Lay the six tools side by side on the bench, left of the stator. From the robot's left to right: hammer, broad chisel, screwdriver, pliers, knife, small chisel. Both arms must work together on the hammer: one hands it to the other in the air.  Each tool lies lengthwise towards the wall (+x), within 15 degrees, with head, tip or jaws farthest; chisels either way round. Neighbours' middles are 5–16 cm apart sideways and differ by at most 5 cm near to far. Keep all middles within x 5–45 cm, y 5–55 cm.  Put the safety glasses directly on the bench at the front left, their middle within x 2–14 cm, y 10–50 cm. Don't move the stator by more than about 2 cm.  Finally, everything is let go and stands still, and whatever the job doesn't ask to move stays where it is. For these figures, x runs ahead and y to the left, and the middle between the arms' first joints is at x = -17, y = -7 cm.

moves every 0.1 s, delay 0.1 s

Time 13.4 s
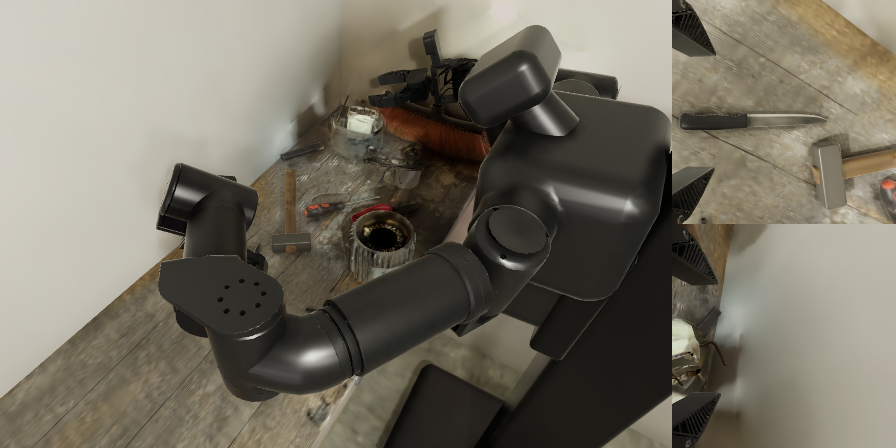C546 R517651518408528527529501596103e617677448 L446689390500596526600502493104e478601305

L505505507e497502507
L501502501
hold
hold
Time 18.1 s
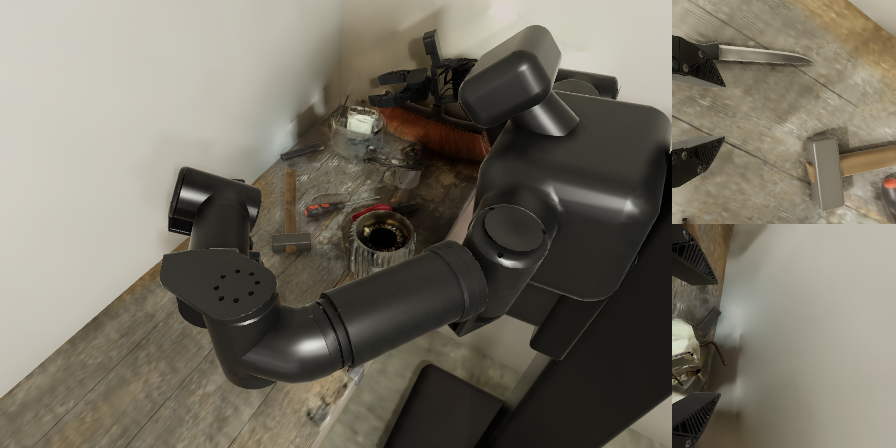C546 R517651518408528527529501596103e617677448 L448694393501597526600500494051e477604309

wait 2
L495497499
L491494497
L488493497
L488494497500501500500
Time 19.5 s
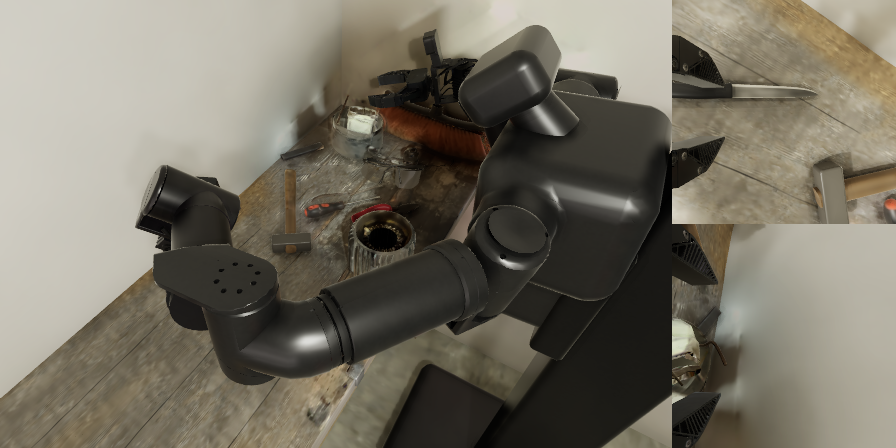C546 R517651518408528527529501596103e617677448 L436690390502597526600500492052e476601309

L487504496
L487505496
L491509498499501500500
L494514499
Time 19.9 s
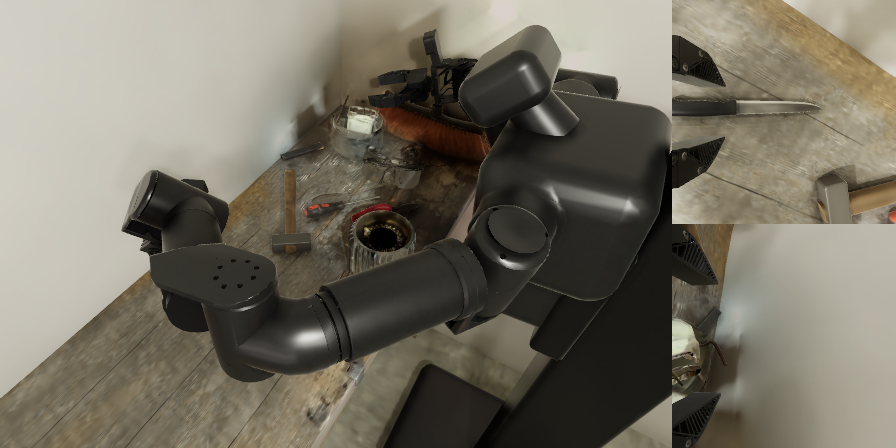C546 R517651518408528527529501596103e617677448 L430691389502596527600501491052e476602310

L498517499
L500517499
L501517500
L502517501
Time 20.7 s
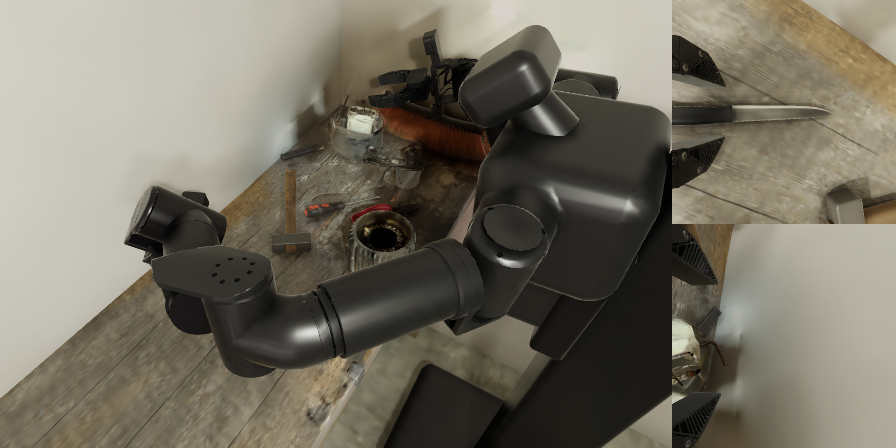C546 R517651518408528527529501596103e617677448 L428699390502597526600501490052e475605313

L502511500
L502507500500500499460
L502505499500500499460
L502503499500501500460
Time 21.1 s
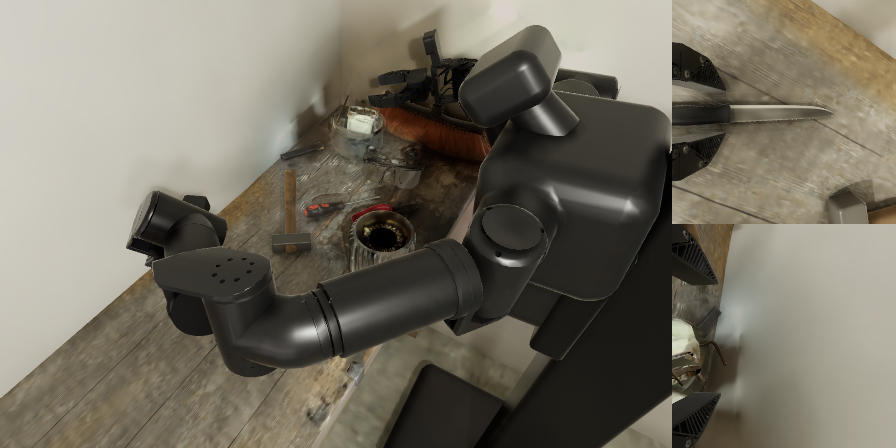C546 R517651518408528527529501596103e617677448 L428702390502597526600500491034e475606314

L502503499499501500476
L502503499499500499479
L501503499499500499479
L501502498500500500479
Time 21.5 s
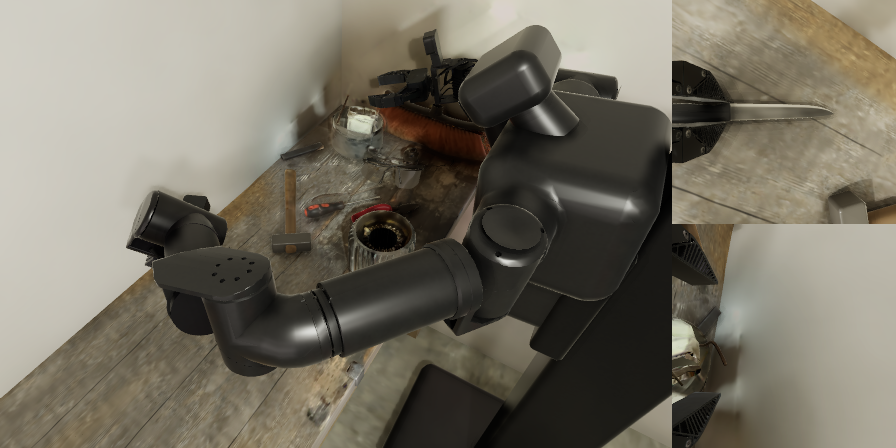C546 R517651518408528527529501596103e617677448 L428702390502597526600500490022e475606314

L501496498
L501491498
L500485499
L498482502
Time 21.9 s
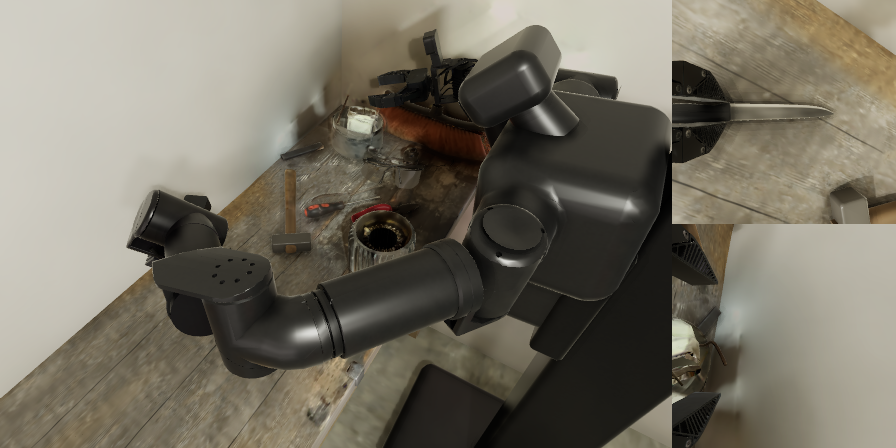C546 R517651518408528527529501596103e617677448 L429701389503597525599500490022e475606313

L498481502
L498481502
L497487502
L497492502
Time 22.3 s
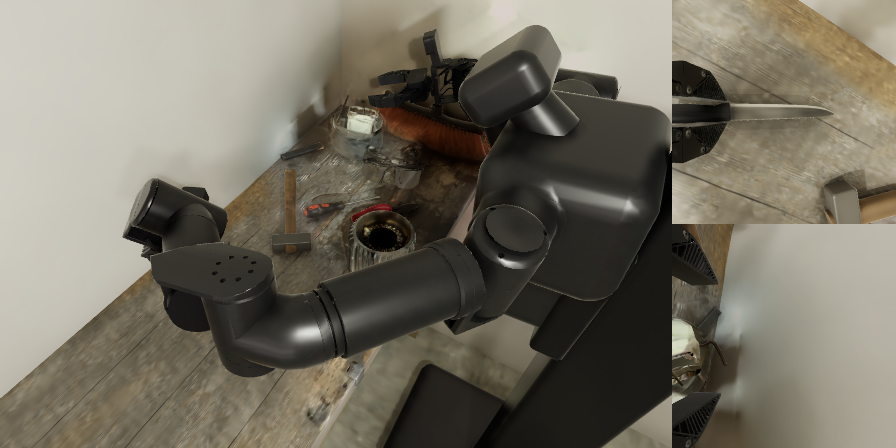C546 R517651518408528527529501596103e617677448 L430695389503597525599500490022e475603313

L498496501
L498496501
L498496502
L498496502
L498497501
hold
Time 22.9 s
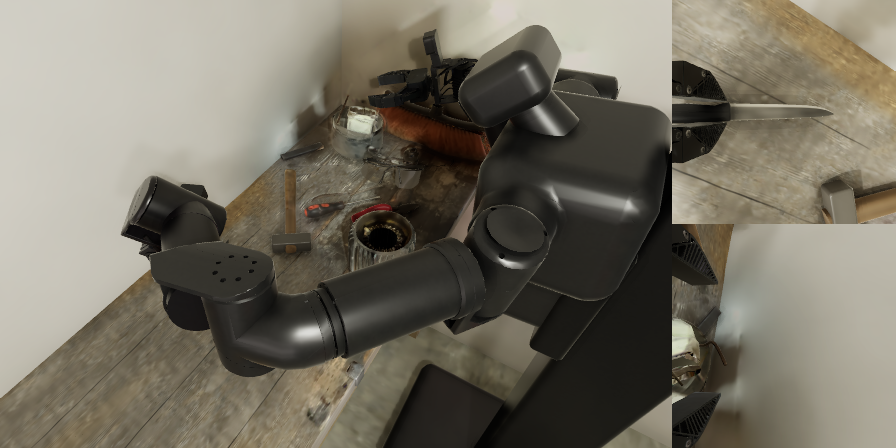C546 R517651518408528527529501596103e617677448 L429694390503597526599500490022e475603312

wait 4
L506500501500494500490
L511499501500488500490
L517500502500487499490
L516501501500487499490
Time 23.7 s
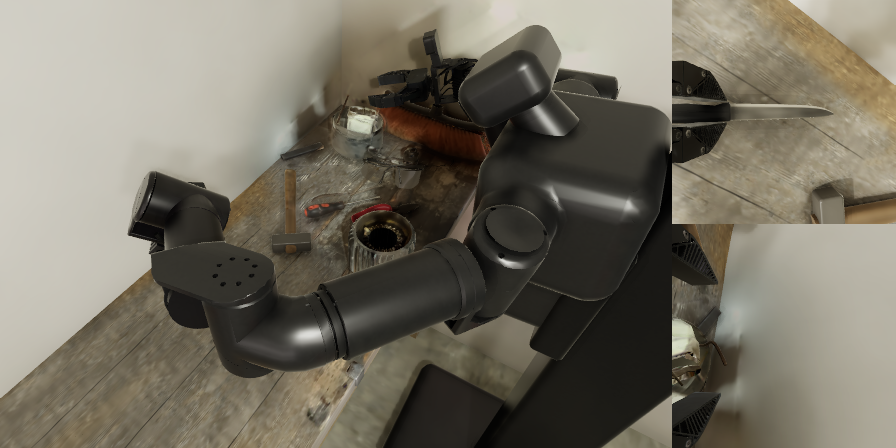C546 R517651518408528527529501596103e617677448 L431693390499597526600501502022e476603312

L516502501500487499490
L516502501500487499490
L517502500500487499490
L516503500500487499490
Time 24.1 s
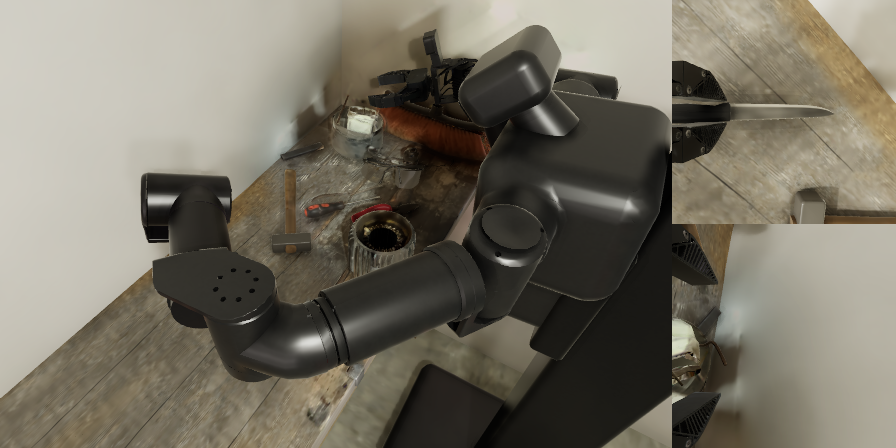C546 R517651518408528527529501596103e617677448 L437693391494597525598500522022e476605311

L516504500500487499490
L515504500500487499490
L515504498499487500490
L514505499499487500490
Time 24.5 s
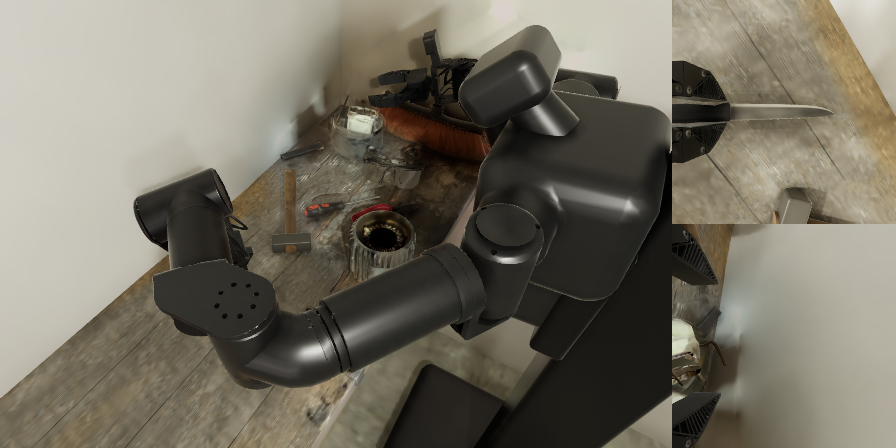C546 R517651518408528527529501596103e617677448 L443693391489597524592500540022e476608310

L515505500500488499490
L515506499500488499490
L516507497499488499490
L517508497499488499490
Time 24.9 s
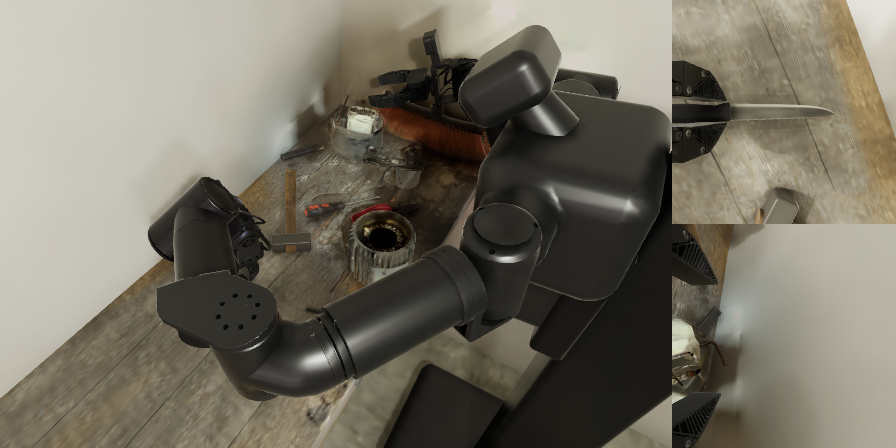C546 R517651518408528527529501596103e617677448 L447693392485596522582500557022e477610307

L517508498500487499490
L518508497500487499490
L518510497499487499490
L517511498499487499490e502503496
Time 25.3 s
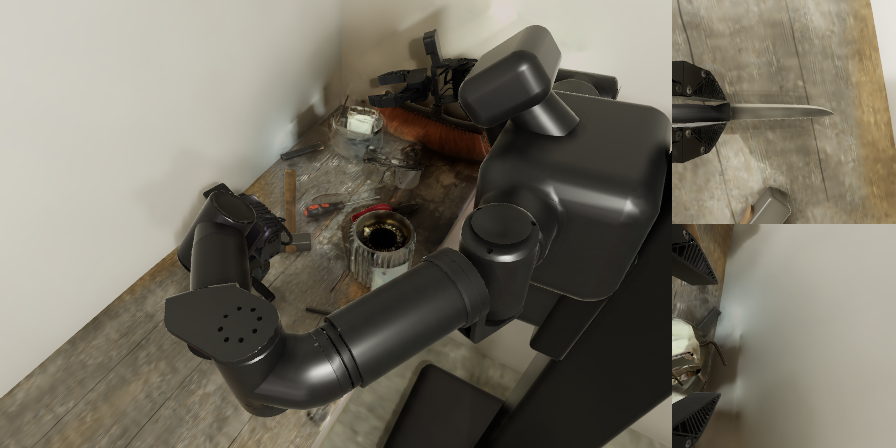C546 R517651518408528527529501596103e617677448 L453694392480596519570500572022e479612304

L515513498499488498490
L511514497499488499490
L508514498499491499490
L510517497499495498490
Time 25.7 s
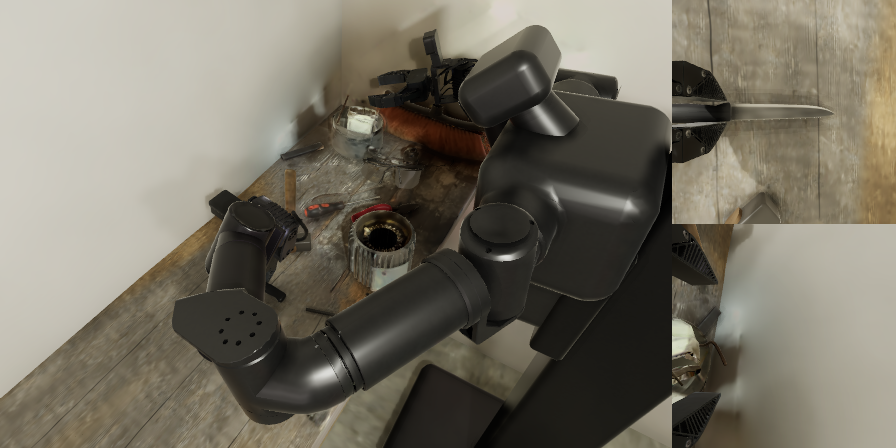C546 R517651518408528527529501596103e617677448 L456698393477596515556500583022e479614303

L506514498
L505512498
L504508499499500499520
L503505499499500500520
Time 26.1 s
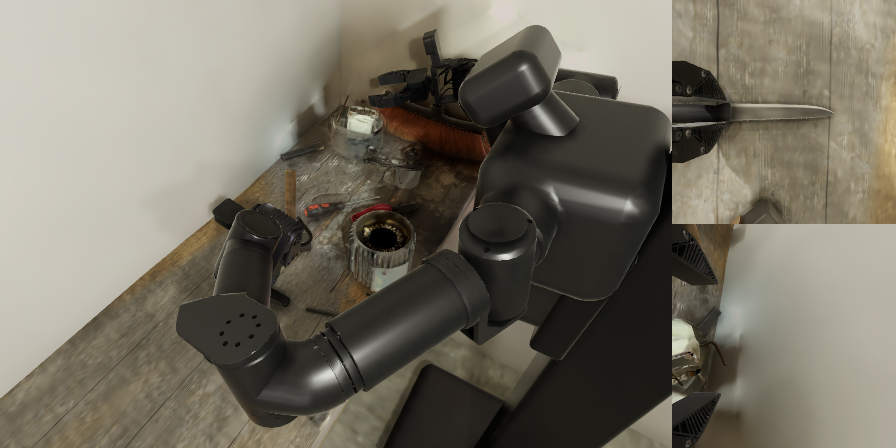C546 R517651518408528527529501596103e617677448 L457702392478596514553500585022e480615303

L503503499500500500517
L504503498500500499507
L503503498
L502503498
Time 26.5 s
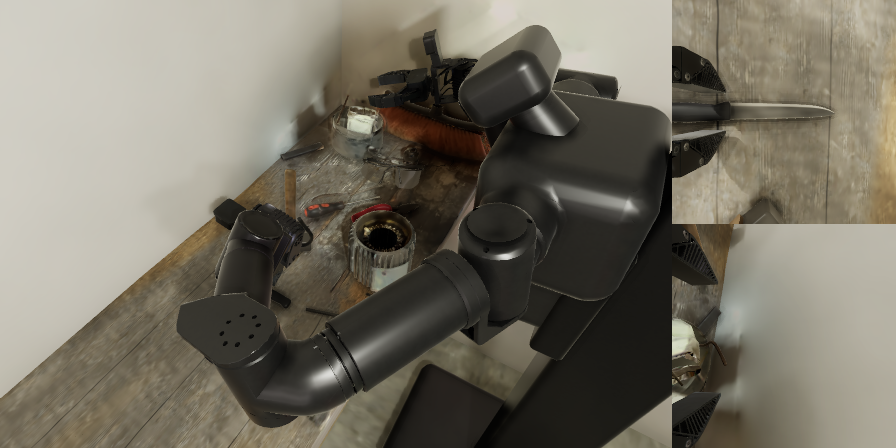C546 R517651518408528527529501596103e617677448 L458702392478596515553500585040e480615303

L502503498
L502502499
L502495499
L501489499
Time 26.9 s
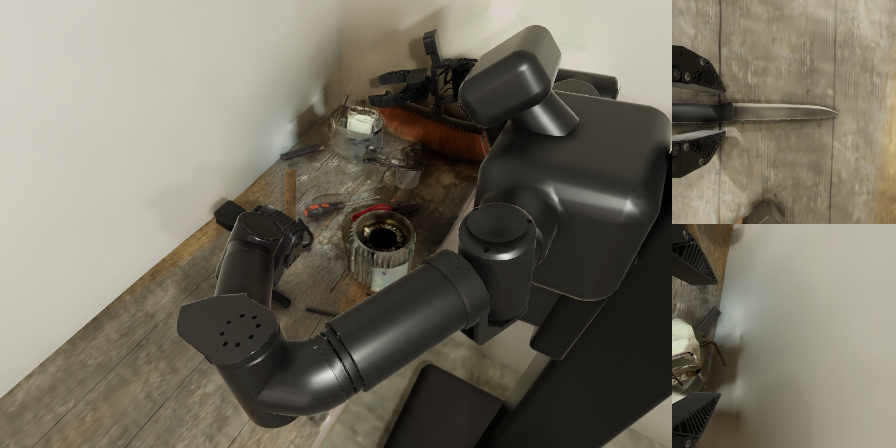C546 R517651518408528527529501596103e617677448 L458703392478597514553500585040e480616303

L500485500
L499483501
L500483501
L499483500
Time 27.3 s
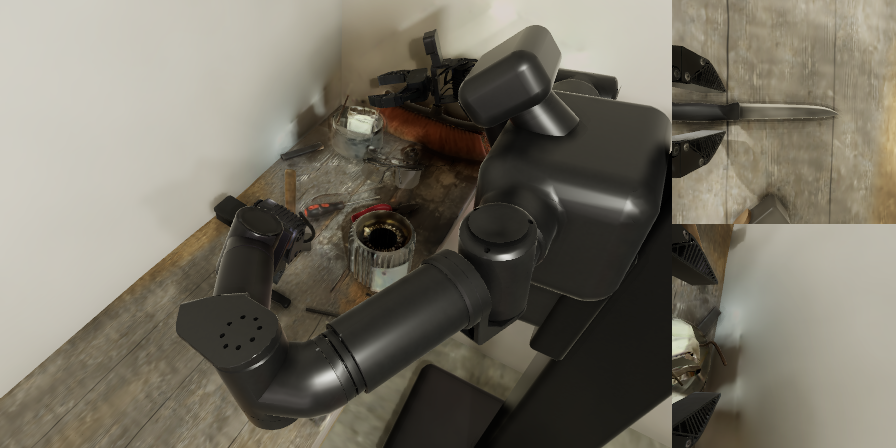C546 R517651518408528527529501596103e617677448 L459698391479597513553500585040e480614302

L499483500500500501520
L499483500500500501520
L499483501501500501515
L499483501501500501506
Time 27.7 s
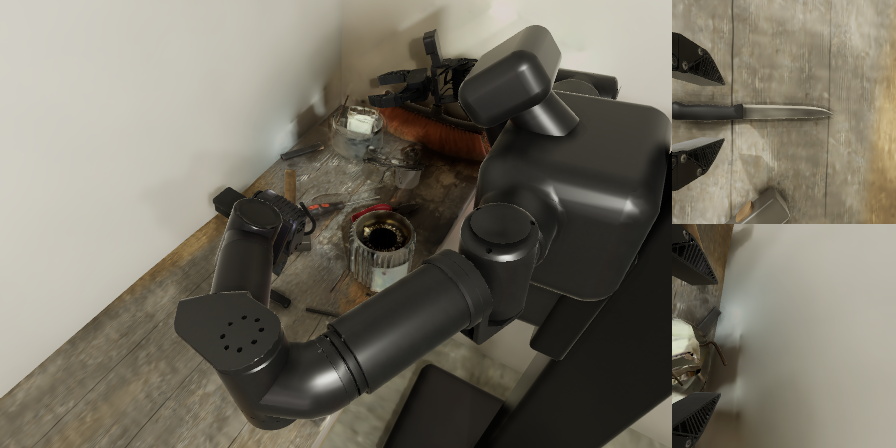C546 R517651518408528527529501596103e617677448 L460693391479597513553500585056e480612301

L499488501
L498494501
L499497500
L499497501
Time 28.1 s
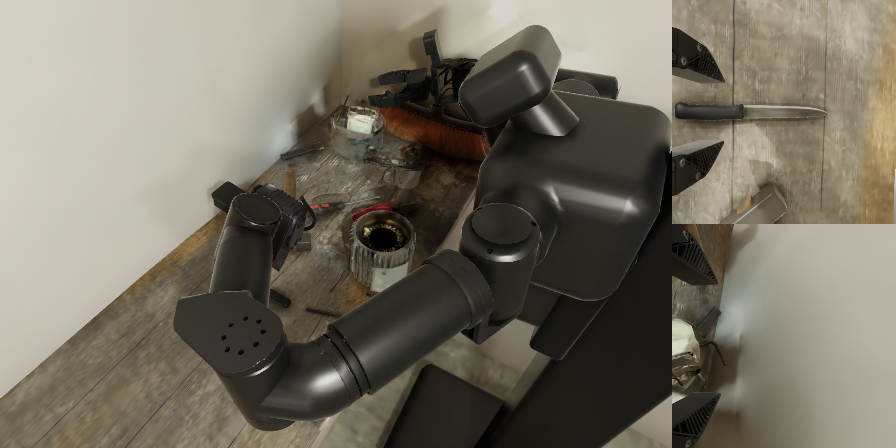C546 R517651518408528527529501596103e617677448 L460690391478597513553500585060e480611301

L499497501
L499497501
L499498501
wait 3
L503500500e500499500
L511500500500498498500e500497499
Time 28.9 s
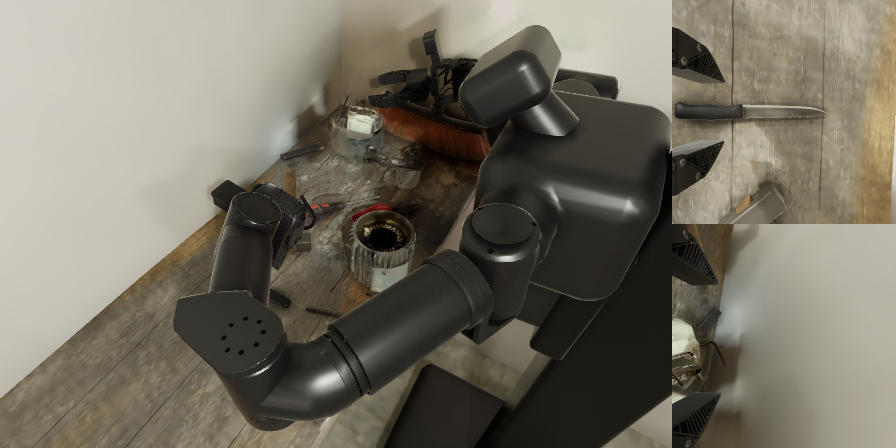C546 R517651518408528527529501596103e617677448 L460689391478597514553500585060e480611300

L522501499500495496500e501495497
L531501497500493495500e502492496
L540502492499492493500e502490494
L545503486498491492500e503489493
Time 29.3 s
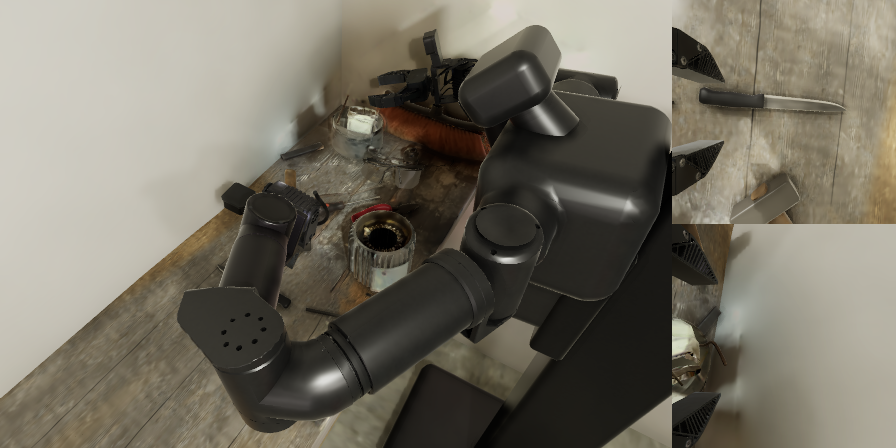C546 R517651518408528527529501596103e617677448 L470689391483598513545496589060e481609299

L546503481497489492500e504489492
L546503477496489492500e504490492
L543503475495490492500e504491493
L537502476494491493500e503493494
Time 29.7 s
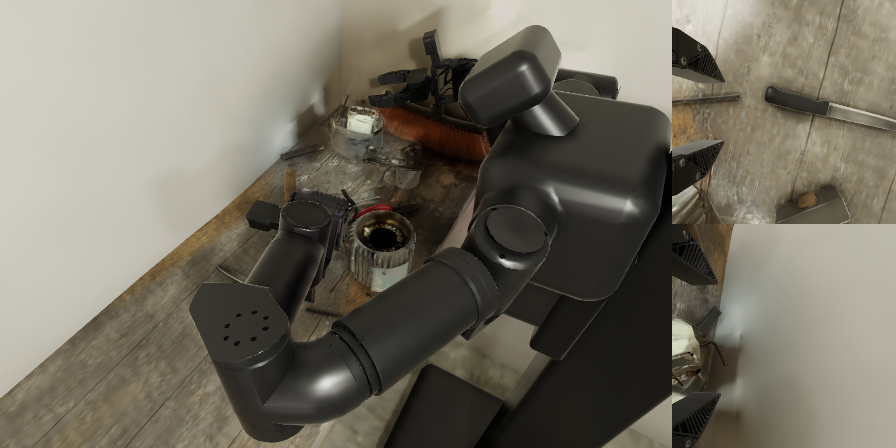C546 R517651518408528527529501596103e617677448 L489691383494600506530496595060e482605296

L528501480495492495500e503495496
L517500487497495497500e502497497
L507500494e501498498
L501501498
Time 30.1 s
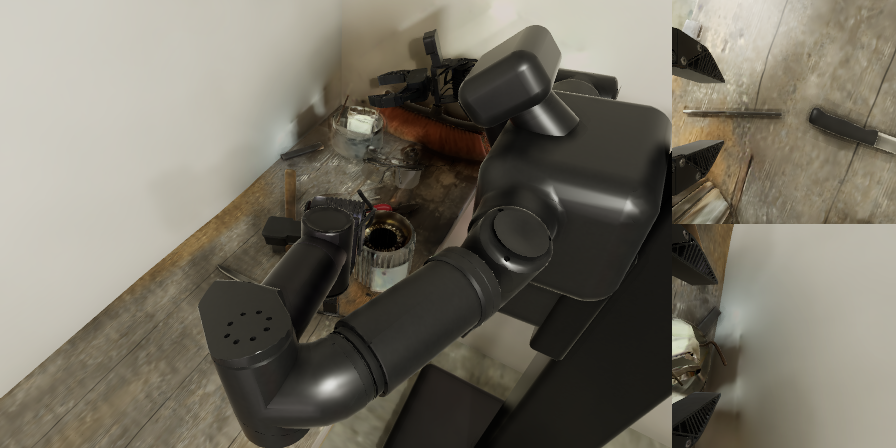C546 R517651518408528527529501596103e617677448 L498691377500600500521500598060e483603295

hold
hold
hold
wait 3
L501505502500501500476
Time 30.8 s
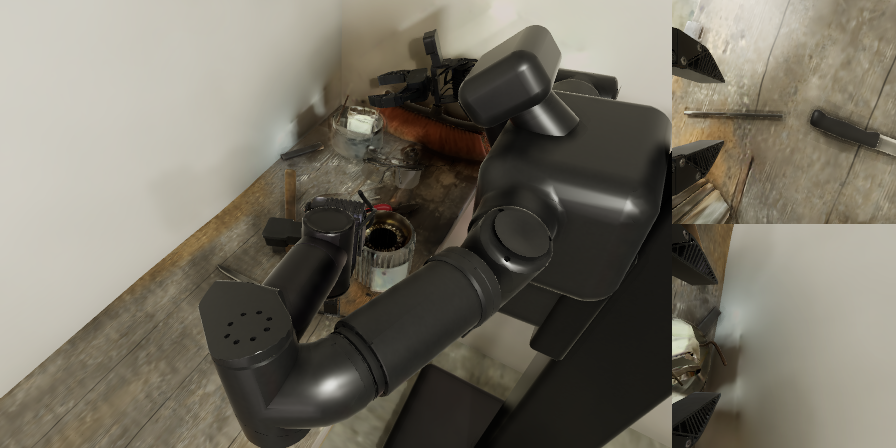C546 R517651518408528527529501596103e617677448 L499691376500600500521500598060e483603295

L502510503500502500476
L502514501499502500482
L502515500499501500494
L502515499
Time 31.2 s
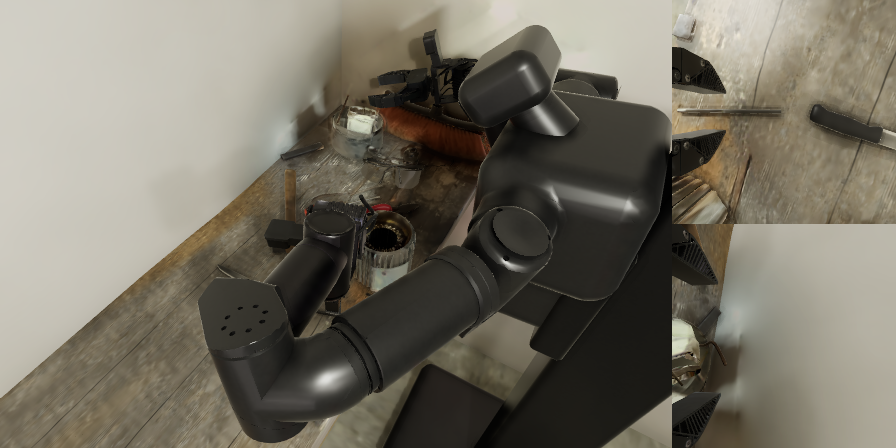C546 R517651518408528527529501596103e617677448 L499695377499600501523500597038e482604297

L502515499
L501515499
L501515499
L502513498
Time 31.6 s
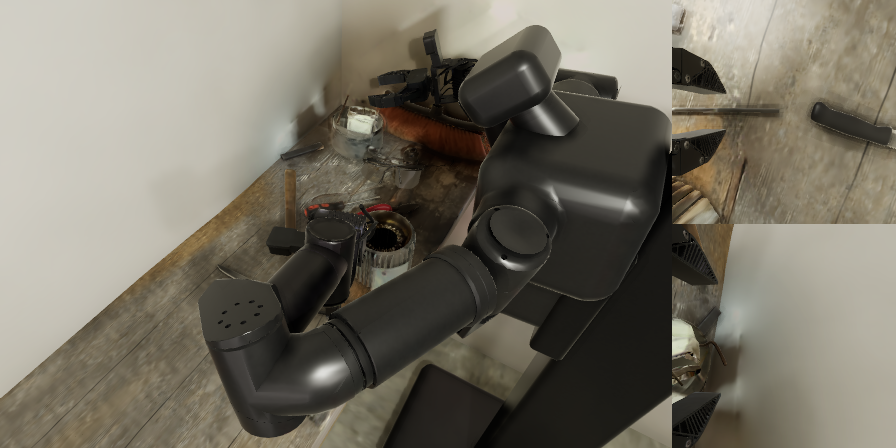C546 R517651518408528527529501596103e617677448 L499700378499600501523500597037e481605298

L502511498
L501509499
L501509499
L501506499500501499463
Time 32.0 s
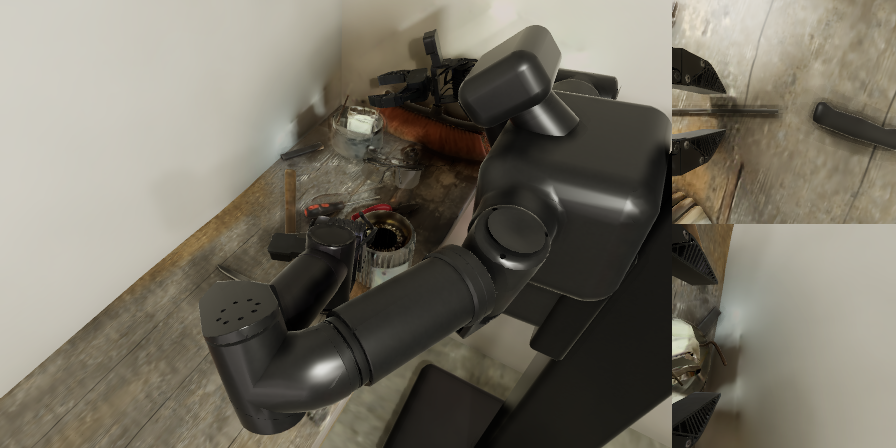C546 R517651518408528527529501596103e617677448 L499704377499600500523500597037e481607299

L502503499500501499463
L500501499500500500473
L500502499499500500492
hold
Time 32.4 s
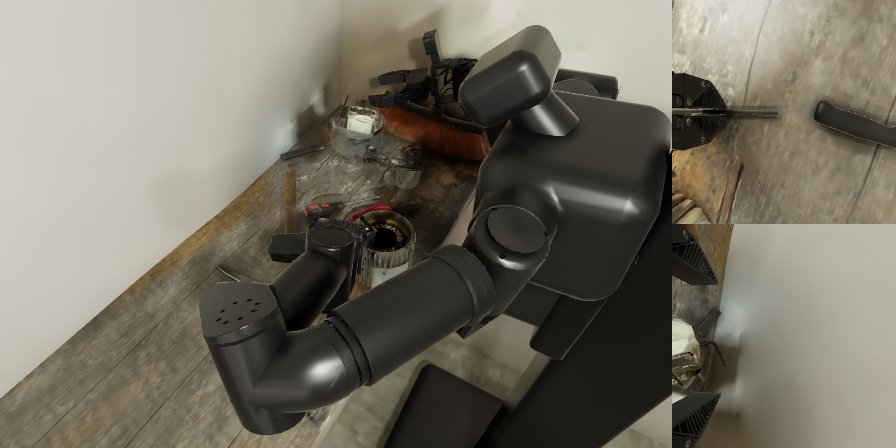C546 R517651518408528527529501596103e617677448 L499705377500600501524499597005e481607300

hold
hold
L500495499
L500489499
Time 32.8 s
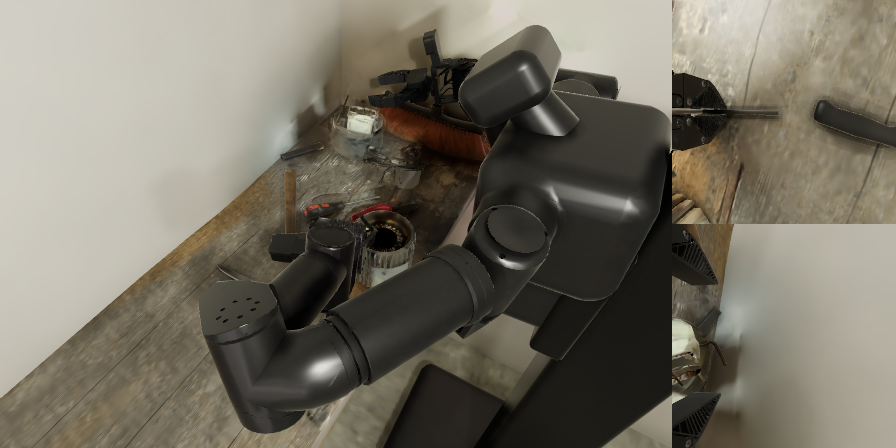C546 R517651518408528527529501596103e617677448 L499704377500600500524500597005e480607300

L500485501
L499483502
L499483502
L498483502
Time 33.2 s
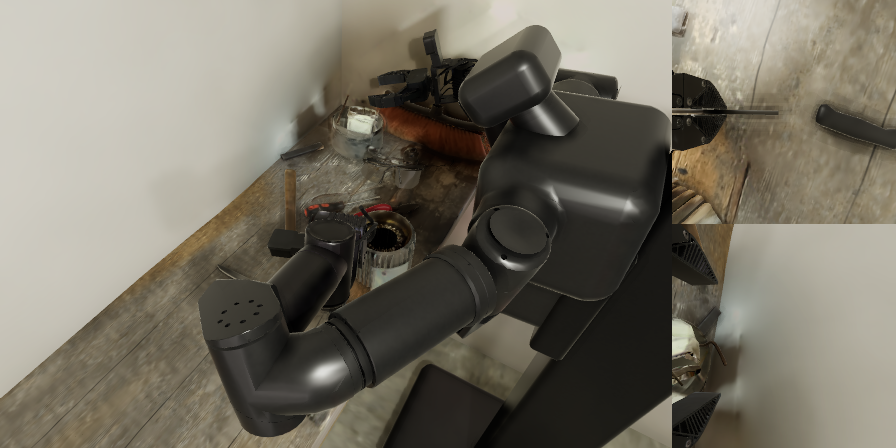C546 R517651518408528527529501596103e617677448 L500700377500600499523501597005e481605298

L498483502
L498483502
L498482502
L499482502
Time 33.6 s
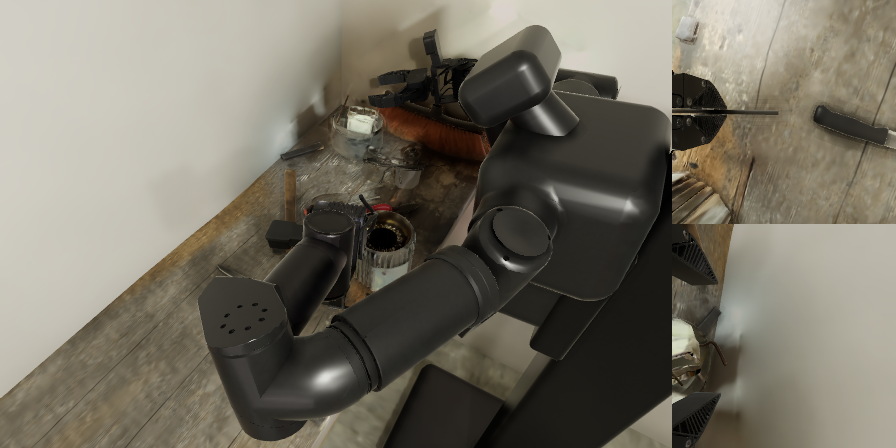C546 R517651518408528527529501596103e617677448 L499694377501600499523501597005e482603297

L499489502
L499495502
L499498501
hold
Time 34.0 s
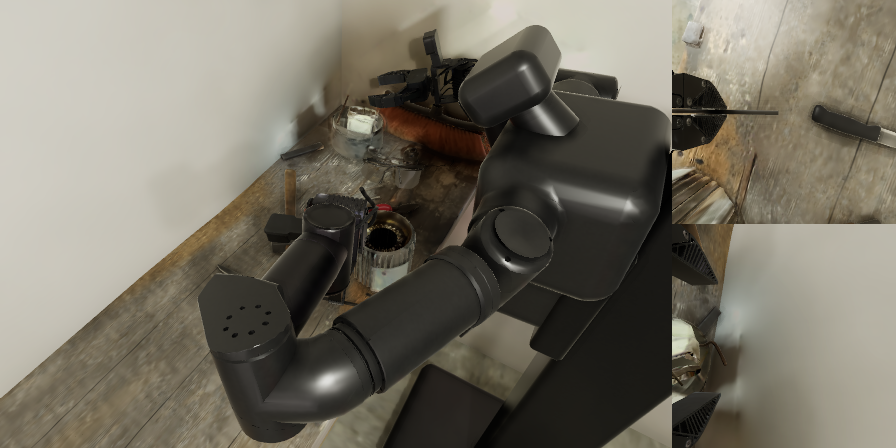C546 R517651518408528527529501596103e617677448 L499690377500600500523500597005e483602296

hold
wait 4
L497501501e500500500
L489503506500502501496e497501505
L479505512500504502496e494501512
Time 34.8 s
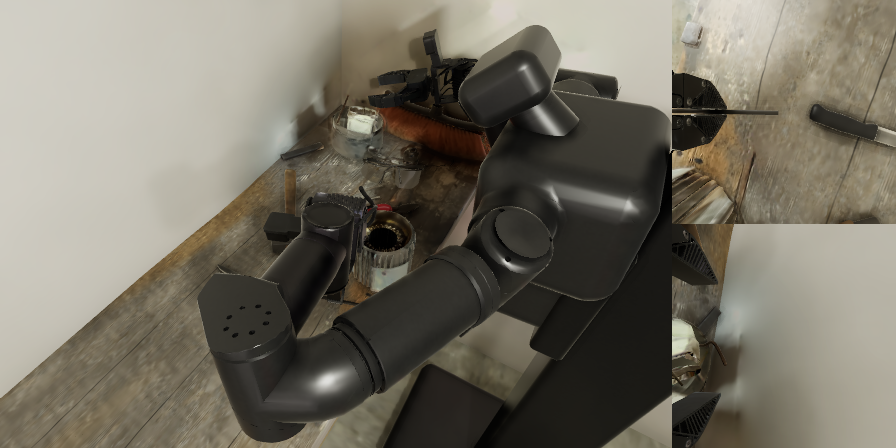C546 R517651518408528527529501596103e617677448 L498690378499600500524500597005e482602297

L471507518499505502496e490502519
L464508522498507502496e488503525
L461508527498508502496e487505530
L461508531499508501496e488507532
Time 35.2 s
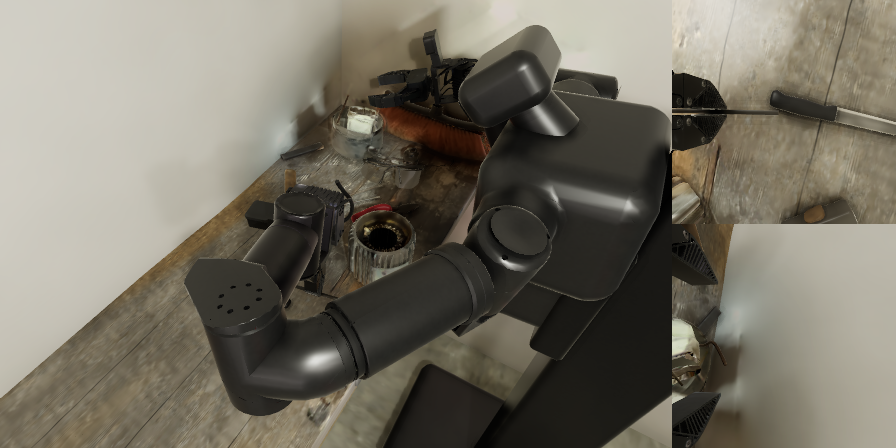C546 R517651518408528527529501596103e617677448 L485692385496600498533503594005e479603304

L464507533500508500496e489510534
L467507533500508500496e490512535
L473507533500508499496e492513535
L479507531501507497496e494514533
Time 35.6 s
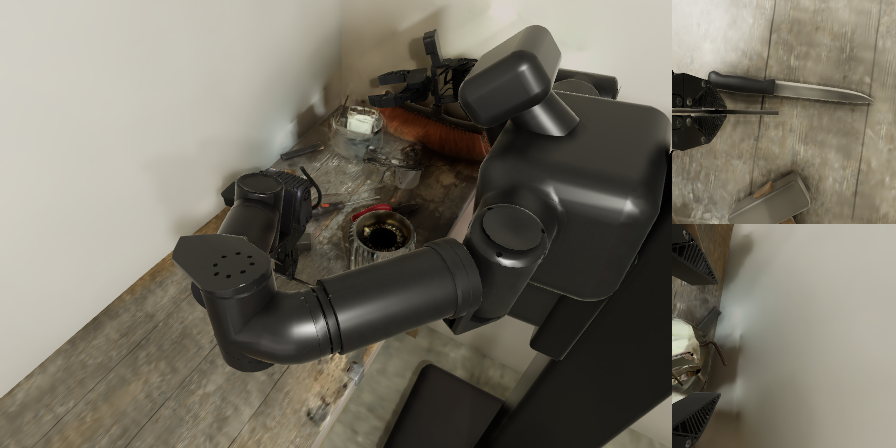C546 R517651518408528527529501596103e617677448 L470694397495600498544504590005e474606316

L484507527501506497496e496514529
L489507521501505497496e498513525
L495506516500504497496e499510519
L498505510e500507512
